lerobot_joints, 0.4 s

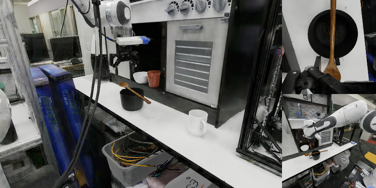R joints 23 31 5 -85 -3 114 -43, 619 315 183, -2 -2 -100, -94 34 1, 88. Camera 56 -327 398, 67 65 -36, 68 -73 -3
{"j1.pos": 22.8, "j2.pos": 31.2, "j3.pos": 5.3, "j4.pos": -85.0, "j5.pos": -2.9, "j6.pos": 114.3, "j7.pos": -43.4, "grip.pos": 100}

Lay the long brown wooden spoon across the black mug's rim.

{"j1.pos": 23.0, "j2.pos": 31.4, "j3.pos": 5.2, "j4.pos": -84.9, "j5.pos": -2.4, "j6.pos": 115.0, "j7.pos": -43.3, "grip.pos": 100}
